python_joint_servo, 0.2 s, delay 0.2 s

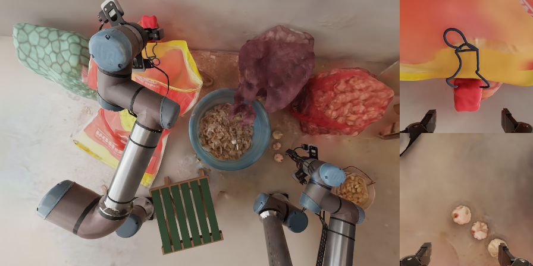R joints 65 -121 137 -112 -93 23, 311 -446 189, 9 -10 -99, 74 67 0, 88. L joints 62 -64 49 -113 -72 -21, 812 252 522, 66 0 -75, -1 100 0, 87. Camera 420 72 1095, 5 -2 -100, -2 -100 1
right.servo_j([1.134, -2.114, 2.388, -1.961, -1.621, 0.400])
right.gripper.move(0.088)
left.servo_j([1.090, -1.113, 0.859, -1.974, -1.257, -0.368])
left.gripper.move(0.087)

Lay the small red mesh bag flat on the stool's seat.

right.gripper.move(0.087)
left.servo_j([1.102, -1.081, 0.854, -2.006, -1.264, -0.359])
